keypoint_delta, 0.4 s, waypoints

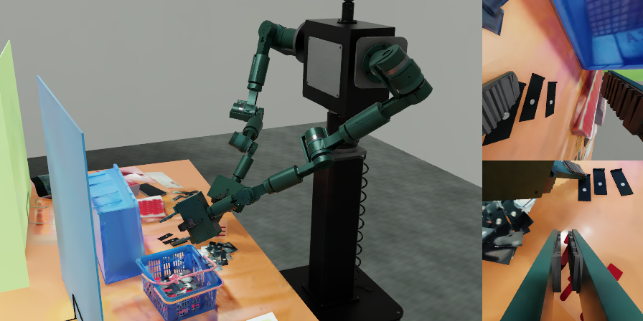R -99 860 1720, -48 78 -41, -65 1 76, 8. L -240 860 1662, -84 51 19, -46 -85 25, 80. Camera 911, 0 34 94, 100 0 0

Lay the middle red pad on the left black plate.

R475504489521499484522501472 L500500500
